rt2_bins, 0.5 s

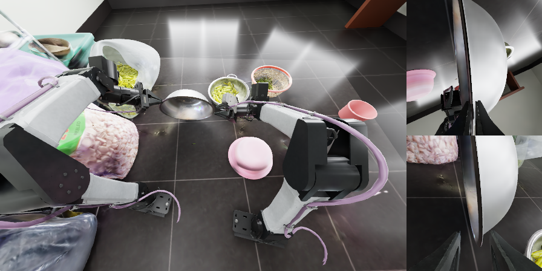R 428 2 156, 10 94 -33, 97 -1 25, 29. L 374 247 229, 51 -58 -64, 86 31 40, 3. Camera 68 -12 604, 43 11 -89, 20 -98 -3

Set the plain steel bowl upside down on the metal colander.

0 128 133 127 128 128 128 170 128 128 128 128 128 128 255
